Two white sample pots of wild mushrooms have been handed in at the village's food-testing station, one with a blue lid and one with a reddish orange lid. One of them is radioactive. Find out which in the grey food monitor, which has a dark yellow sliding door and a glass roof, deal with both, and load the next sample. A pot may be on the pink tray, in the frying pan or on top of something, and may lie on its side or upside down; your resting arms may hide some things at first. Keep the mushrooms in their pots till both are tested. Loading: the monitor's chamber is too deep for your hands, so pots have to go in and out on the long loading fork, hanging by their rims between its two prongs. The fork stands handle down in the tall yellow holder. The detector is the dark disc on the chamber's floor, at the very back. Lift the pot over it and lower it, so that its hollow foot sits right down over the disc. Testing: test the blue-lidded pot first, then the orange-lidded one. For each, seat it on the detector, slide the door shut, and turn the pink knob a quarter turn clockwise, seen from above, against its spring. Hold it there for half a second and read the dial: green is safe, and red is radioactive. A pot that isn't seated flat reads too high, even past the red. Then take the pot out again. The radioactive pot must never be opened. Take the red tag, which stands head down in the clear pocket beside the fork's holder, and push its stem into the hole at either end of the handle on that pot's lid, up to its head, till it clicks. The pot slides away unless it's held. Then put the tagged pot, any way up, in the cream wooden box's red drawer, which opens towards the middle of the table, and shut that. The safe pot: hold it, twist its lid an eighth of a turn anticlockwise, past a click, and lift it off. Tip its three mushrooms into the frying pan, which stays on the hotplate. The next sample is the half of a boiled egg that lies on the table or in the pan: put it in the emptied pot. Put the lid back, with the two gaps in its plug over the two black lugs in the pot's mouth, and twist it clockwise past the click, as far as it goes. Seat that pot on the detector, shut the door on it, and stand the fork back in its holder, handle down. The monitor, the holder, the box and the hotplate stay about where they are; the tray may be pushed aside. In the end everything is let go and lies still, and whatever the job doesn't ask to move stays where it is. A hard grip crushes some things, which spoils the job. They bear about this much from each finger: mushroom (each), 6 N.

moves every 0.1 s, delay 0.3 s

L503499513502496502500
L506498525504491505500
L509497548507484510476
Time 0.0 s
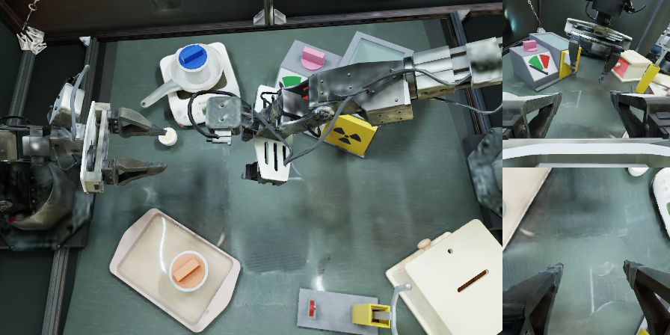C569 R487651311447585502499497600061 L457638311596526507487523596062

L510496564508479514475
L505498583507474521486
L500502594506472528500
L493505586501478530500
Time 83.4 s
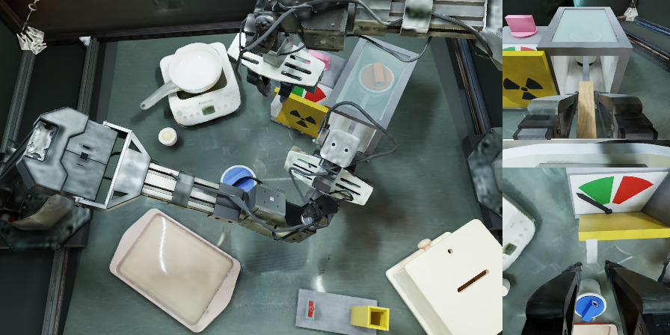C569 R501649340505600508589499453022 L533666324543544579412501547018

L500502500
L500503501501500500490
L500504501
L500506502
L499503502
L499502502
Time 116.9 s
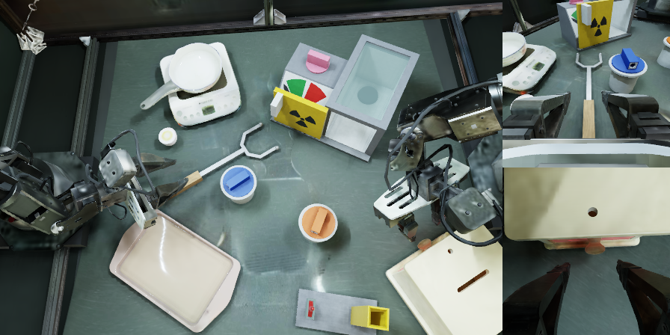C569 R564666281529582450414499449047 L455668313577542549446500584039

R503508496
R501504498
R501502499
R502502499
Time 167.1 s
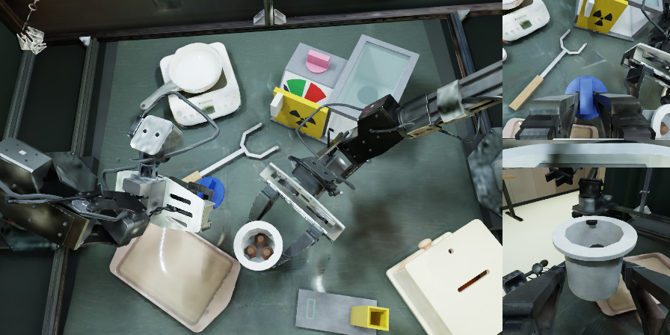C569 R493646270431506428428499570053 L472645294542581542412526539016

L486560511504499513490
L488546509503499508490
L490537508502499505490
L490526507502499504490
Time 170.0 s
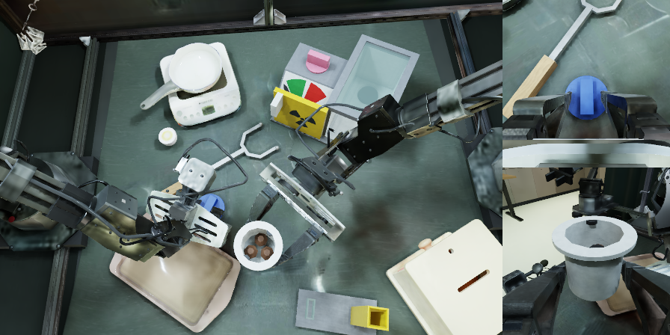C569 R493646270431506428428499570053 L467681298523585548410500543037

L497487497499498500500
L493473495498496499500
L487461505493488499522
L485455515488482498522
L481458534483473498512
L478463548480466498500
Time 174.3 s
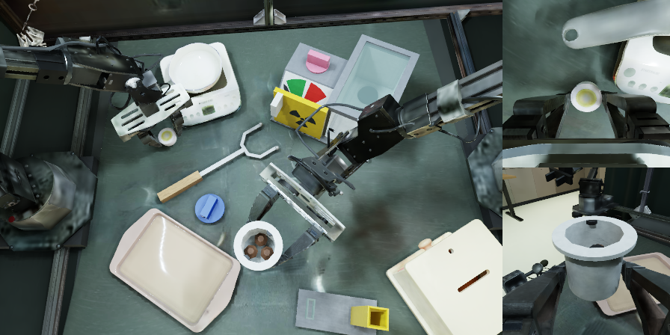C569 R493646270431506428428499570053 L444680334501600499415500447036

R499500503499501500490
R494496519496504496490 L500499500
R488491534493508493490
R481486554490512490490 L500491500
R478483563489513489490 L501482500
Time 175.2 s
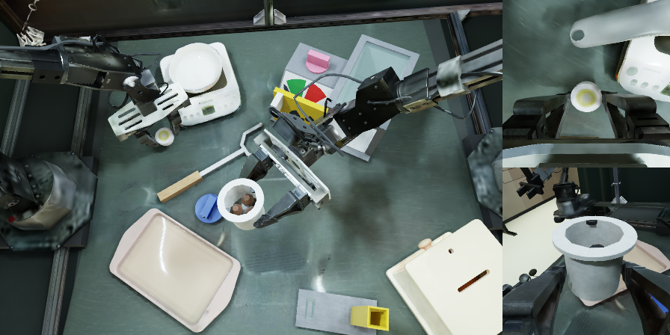C569 R487643287422508438440521578053 L443678334499600499415499447036

R477501568489514487490 L481484490
R476507569488514486490 L476494487
R476512569488514486490 L483499490
R476515569489514486490 L492500495
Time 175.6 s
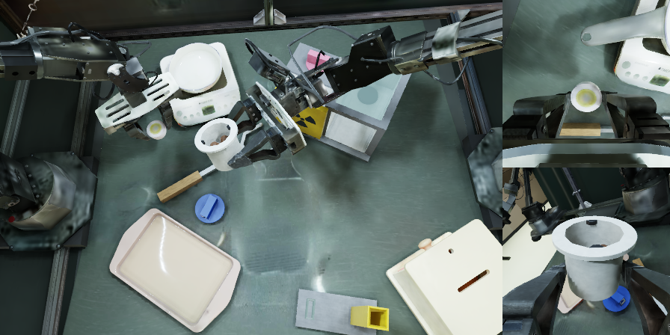C569 R479638310414513451460542581053 L440669333500600500415500447036

R478518568489513486490 L497500498
R478519566489513486490
R482519556487513485490
R485518546485514483490
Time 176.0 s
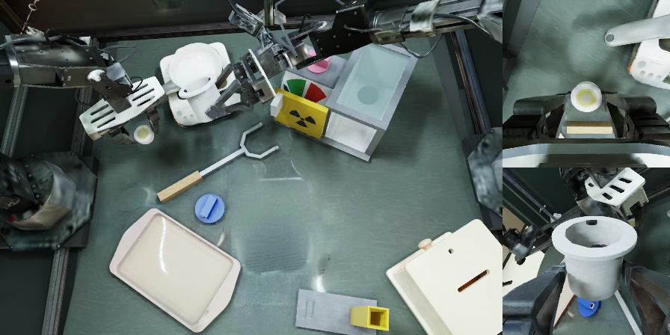C569 R470641333410522463483561577053 L436668330501600500415501447036

R488514529482514481490
R490513518480514480490
R492510513478514480490
R492509510478514481490
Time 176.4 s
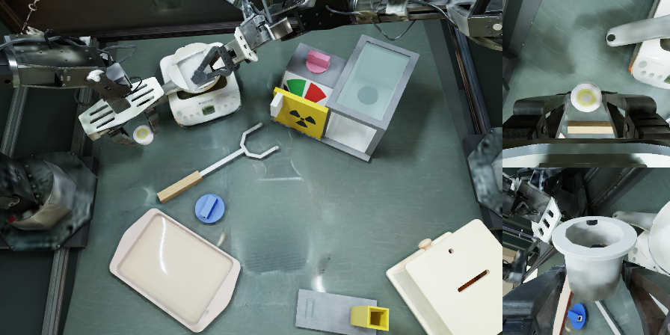C569 R464647351411535473511577563053 L435668330501600500416500447036

R491507510476515484490
R490506508475516487490
R489504508474517490490
R489504510473517491490
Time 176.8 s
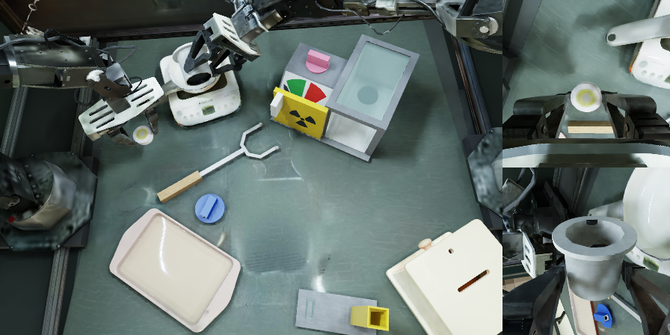C569 R462650355416549476539585535053 L435668330501600500415500447036

R489503511473518493490
R491503514473519493490
R493503516472518495490
R495503519471517497490
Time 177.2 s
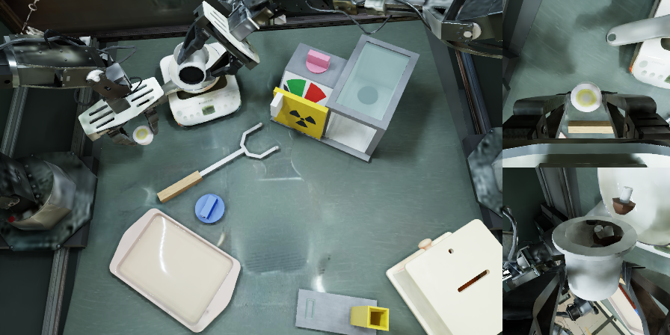C569 R459652358420554475558580487053 L435668329501600500415500447036

R497500520470517501490
R499497520468516504490
R500495519471514506490
R502500517473512506490
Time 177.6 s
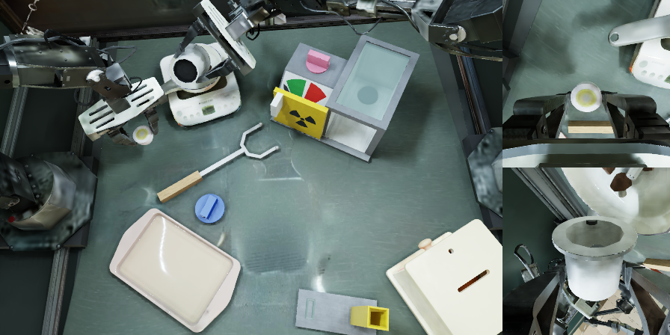C569 R457653360419552473558565451053 L435668329501600500415500447036

R502502511483508503490
R501504507493504501490
R501504504
R501505503
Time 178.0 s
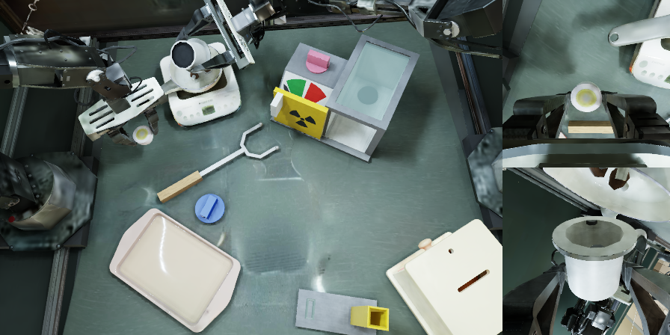C569 R457650367411537472543542420053 L435668329501600500415500447036

R500505502
R501506503
R500504502
R501503502
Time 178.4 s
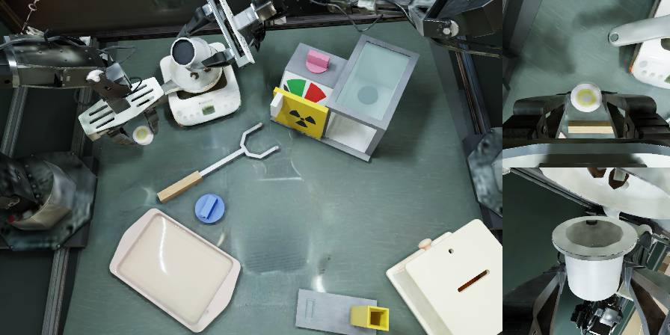C569 R457650367411535472541539418053 L435668329501600500415500447036

hold
hold
hold
hold
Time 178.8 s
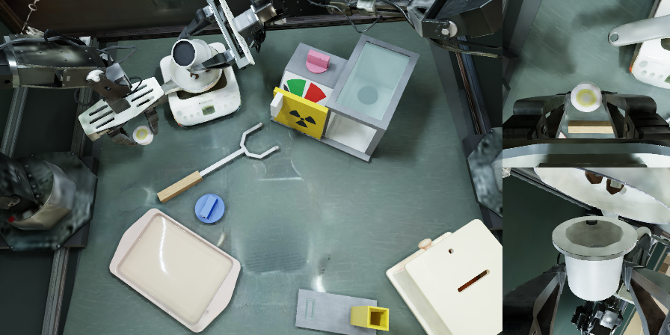C569 R457651368411536472541539417053 L435668329501600500415500447036

R500494497502500500490
R500488494505500500490
R502464481519500501490
R503436466532499503490
R502425450542497504490
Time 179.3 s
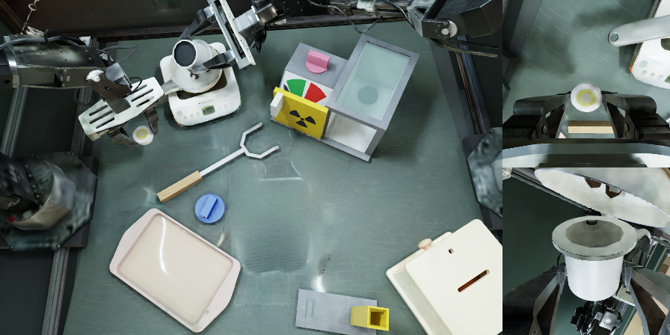C569 R457653368411537473541539417053 L435668329501600500415500447036

R504430441546496503490
R508449438549495501490
R510459438551495501490
R510471445547495501490
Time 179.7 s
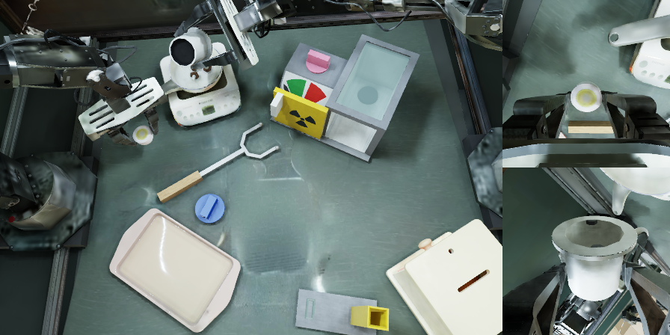C569 R459638359411543488541567438053 L435668329501600500415500447036

R509477450542494501490
R511483445549492502490
R512484435559490503490
R511486428560488504490 L500499500
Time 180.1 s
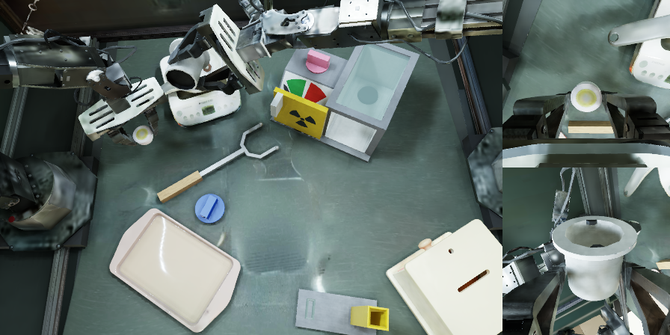C569 R462628338411544507543589488053 L435668329500600500415500447036

R510487429556487505490 L501498500
R510497437552488506490 L508483493
R510507441551489506490 L516468486500502499500
R509522442548489504490 L525449477500504499500
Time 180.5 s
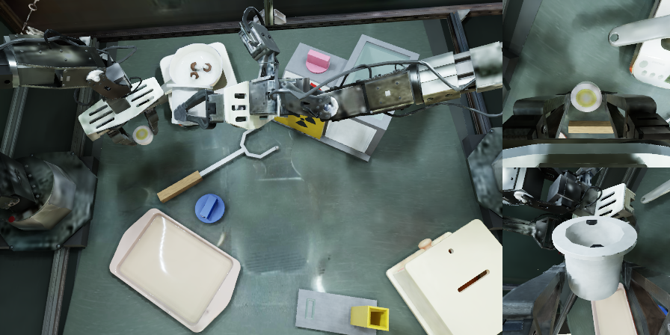C569 R467627317408532521538576552053 L435668329500600500415500447036

R508541441545488502490 L530437471500504498500
R507548450537489500490 L533434466500504499500
R506547458530491499490 L535433464500504498500
R504529474518494500490 L537438460500504499500
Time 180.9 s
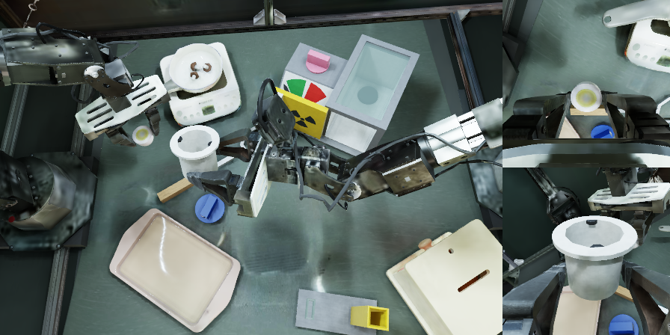C569 R471631298403513522525532591053 L440657324499600499414498449036

R503516484508496500490 L538441458500505499500
R501506492502498501490 L541450453500506499500
R501504493 L543455450500506499500
R501502495 L544469449499505499500
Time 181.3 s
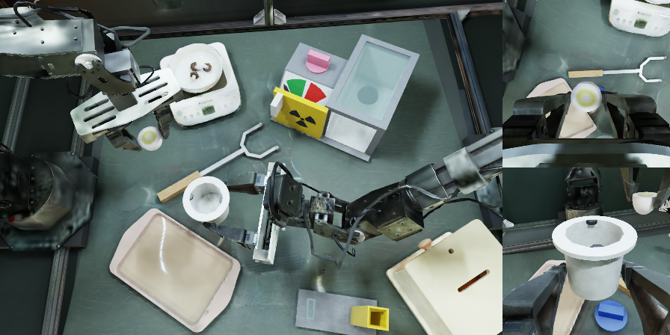C569 R473644287402507517517501599053 L452636311498600499412498453036

R501502494 L543479449499505499500
R501502495 L534495459499504499500
R501501496 L526506468499503499500
R500501497 L516509482
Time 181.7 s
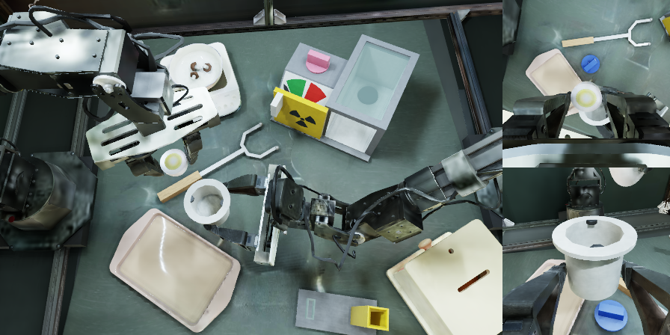C569 R473645287402506516516500599053 L467623295497600500409497459036

R500501498 L509508492
L504503497
L502500499
L500499499
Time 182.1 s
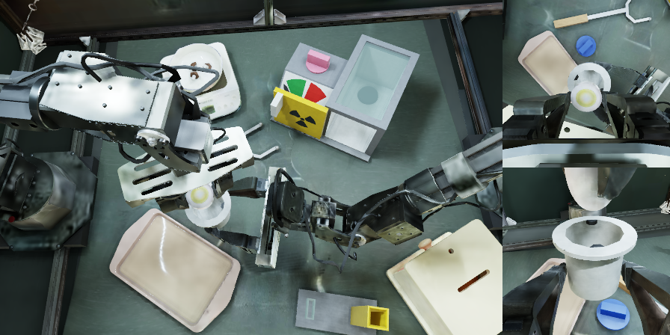C569 R474645286401506515515500599053 L475627285496600499407496463036

hold
L500498499
L499498500
L499498499
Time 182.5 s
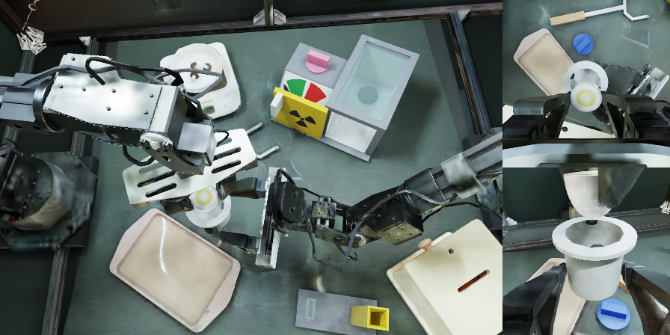C569 R474645286401506515515500599053 L476627285498600499407498463036

hold
L500498499
L500498500
L500498500
L499498500
L500498500
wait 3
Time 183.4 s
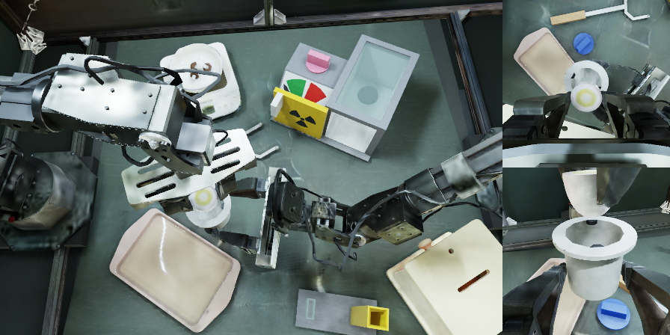C569 R474645286401506515515500599053 L476627284498600499407498462036

L499502501500500503500
L498504501499500507500
L498509501498500510500
L500512503498500512500
L502513504498500508500
L502513503499500504500
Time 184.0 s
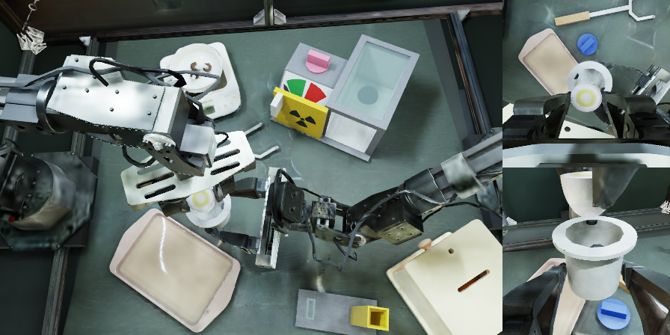C569 R474645286401506515515500599053 L474628284493600498408493462036

L503509502
L502508502
L501506503
L500506502
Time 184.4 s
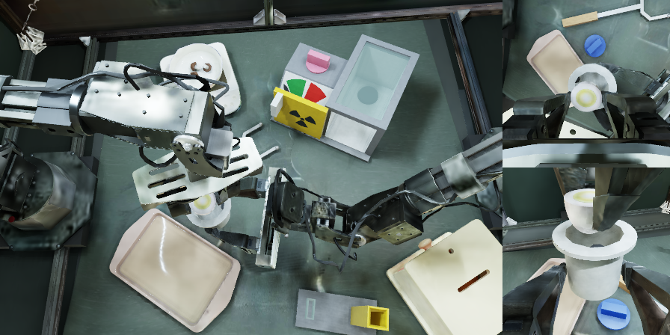C569 R474645286401506515515500599053 L474631284485599496409485463036

L501505503
L500504503
L500503502500500501514
L500502502500500501511
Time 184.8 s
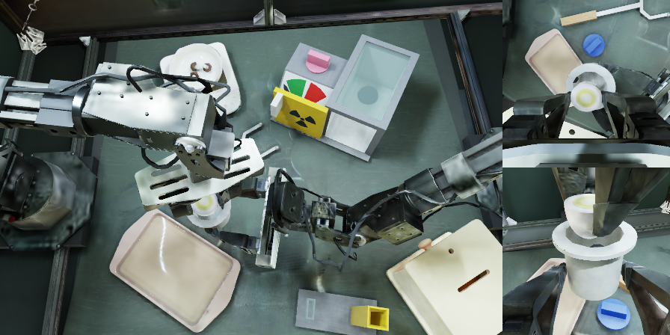C569 R474645286401506515515500599053 L475632284485599496408485463036

L500501501500500500507
hold
hold
hold
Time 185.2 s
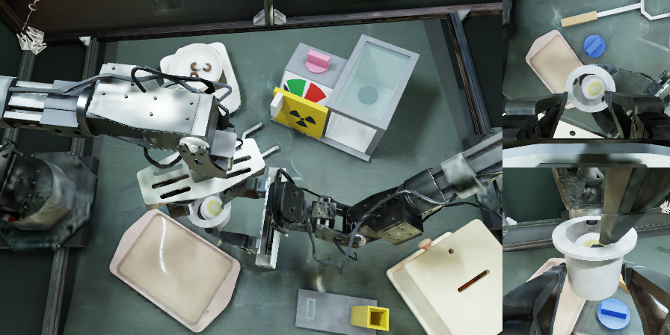C569 R474645286401506515515500599053 L474633284484599496409484463047

L500497501
L500493501
L502475501499500497500
L504458500498502494500
L506439501496504485491
L505427502495506478491
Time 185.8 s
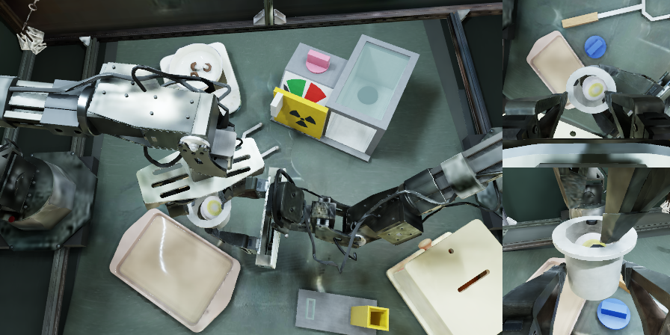C569 R474645286401506515515500599053 L474633285484599496409483463047

L503418504494509472494
L500414506493512469500
L498429511495520469500
L497445517497525471500
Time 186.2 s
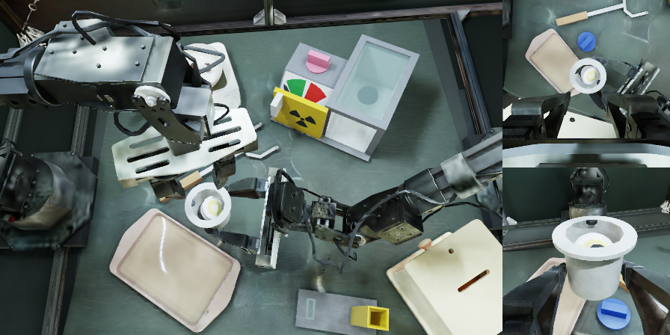C569 R474645286401506515515500599053 L475615286499600493405496468039

L498482521500531479500
L498515525502534486500
L498546522500531495500
L498562519498526502500
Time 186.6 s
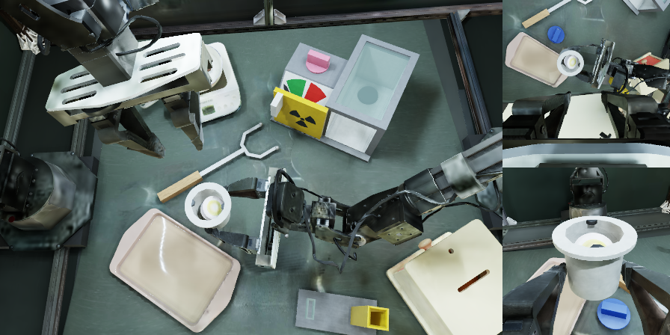C569 R474645286401506515515500599053 L475595290526595485404525489038

L499571513496519508500
L501575509494514512500
L502576506493510515500
L503576505493507517500
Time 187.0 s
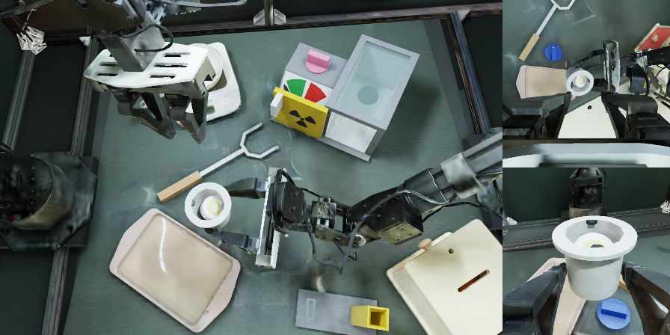C569 R474645286401506515515500599053 L472610300524594474410532530038

L502576503492506518500
L501576502492505519500
L497572499492503517500
L493567495493503514500
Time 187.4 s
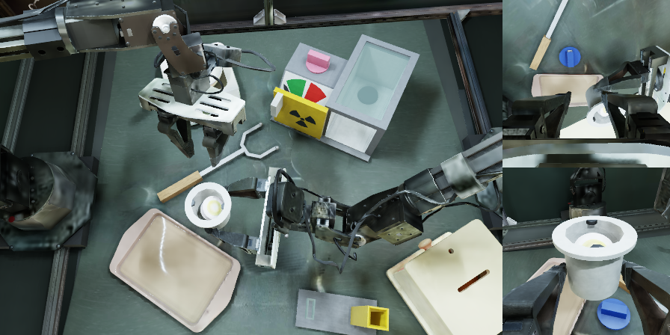C569 R474645286401506515515500599053 L472637304502594465410517540038

L493549493495502509500
L494535492497501505500
L497518494
L500506495
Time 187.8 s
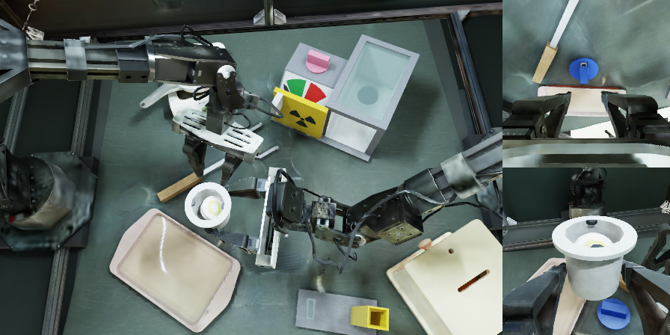C569 R474645286401506515515500599053 L470663304481588457410502543038

L501500495
L501499495
L501499496
L501498496
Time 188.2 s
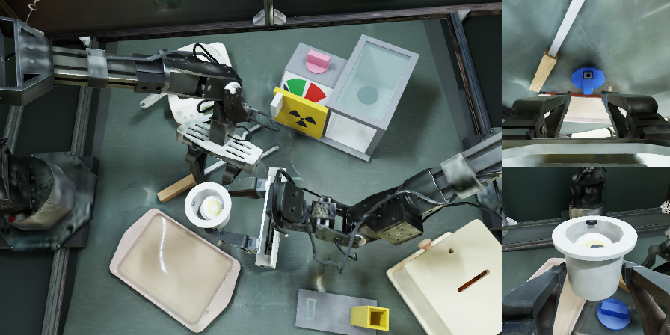C569 R474645286401506515515500599053 L469669303478587455410499543038

L501498497
L501498497
L500499498
L501499499
hold
L501498500
hold
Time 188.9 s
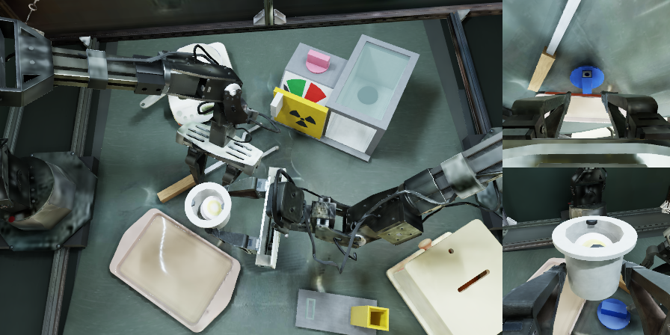C569 R474645286401506515515500599053 L469669302478587455410500543038

hold
R507503500501497496490 L499504497
R515504499501495492490 L498508494
R534510500501490484490 L494517489500499500500
R548512501501487479490 L493524486500498500500
R557516502500485475490 L492525486
R560520500500483473490 L493524489
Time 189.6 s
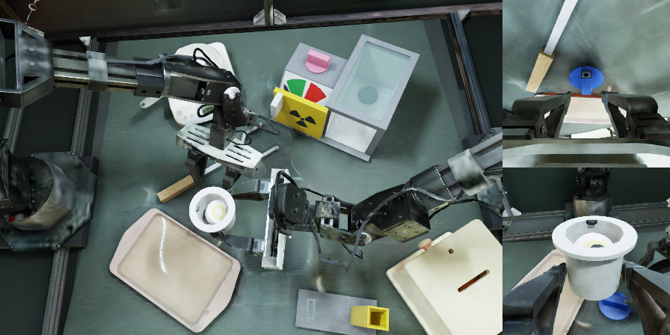C569 R477647284401513510510498599053 L469671301479587455410500543038

R559521501501485474490 L494517493
R558523504503486475490 L496511497
R540517505503491483490 L497506499
R524513507504496490490 L497505499
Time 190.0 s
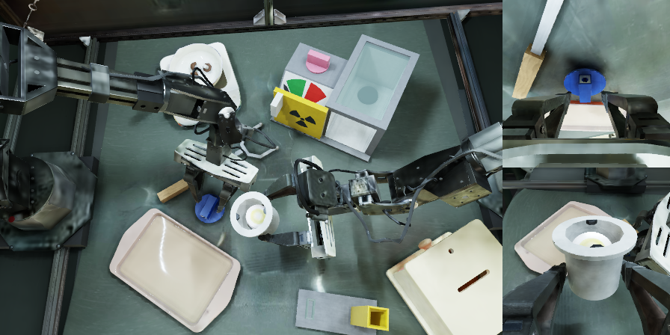C569 R493651284407537494492498600053 L467677297481587455409501542038

R511509504502499499490 L497505499
R505506503499500505490 L497505499
R502505501497500514490 L498503500500499501470
R501506502496500519490 L499501500500500501470
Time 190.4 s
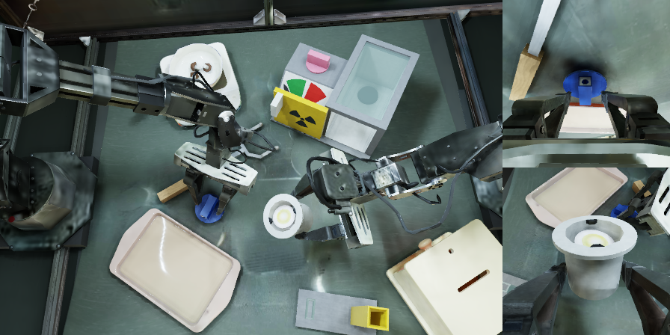C569 R508655285419556484479498598053 L467679296480587455409501541038

R503509503496501518490 L500501500500500501483
R505509504497501514490 L500501500500500501492
R505509504498501507490 L500500500500500500492
R505510504 L500499501500500500492
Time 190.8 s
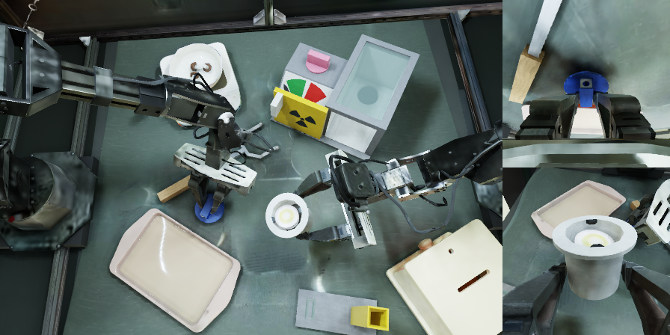C569 R507654284410538481479498598053 L466680296480587454409500541016

R504511504 L501486500
R504512503 L501472501500501499490
R504512504 L506461501503510492490
R504511504 L512456500505518485490
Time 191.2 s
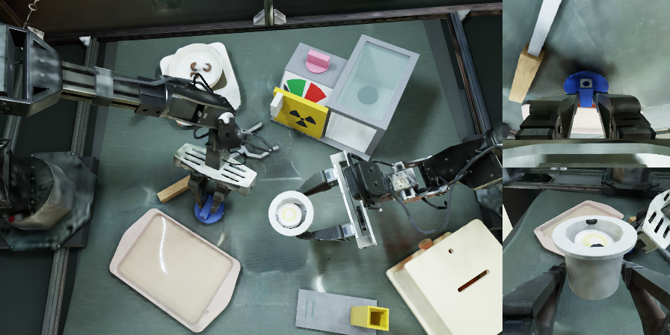C569 R507653284406527480479499598053 L466679296479586454409500541016

R503509503 L517457498507531479490
R502505502 L520458497509539475490
R501503501 L522460496511544474490
R501502500 L523462496511545475490
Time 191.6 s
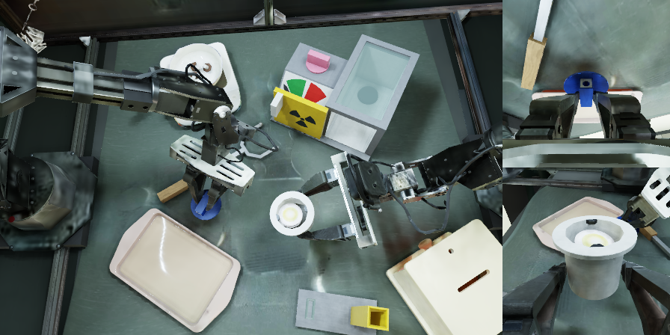C569 R508655285406528481480499598053 L466670296479589460416505555016

L524465497512546477490
L526466497513546478490
L527467497514546480490
L527467496515547482490
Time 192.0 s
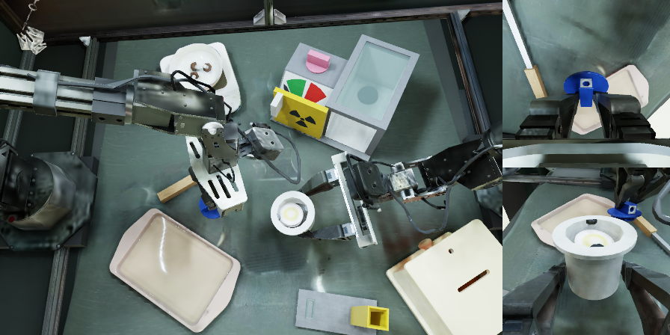C569 R508656285406529481480499598053 L472659294487597480461514591016

L527466496517547484490
L527466496518547486490
L528466495519547487490
L528465495519546489490
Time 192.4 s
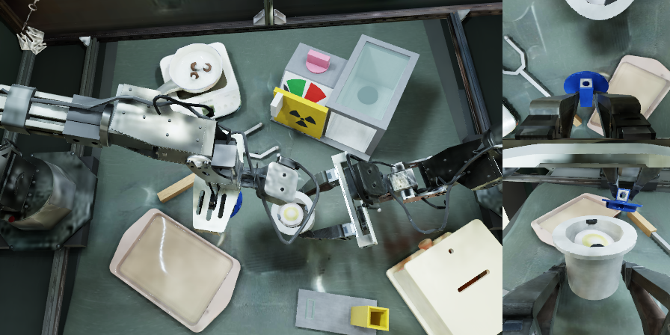C569 R508656285406529481480499598053 L479652294500600501522499598016

L528464494521546491490
L528465494522545492490
L529466493524544493490
L529467494525543495490
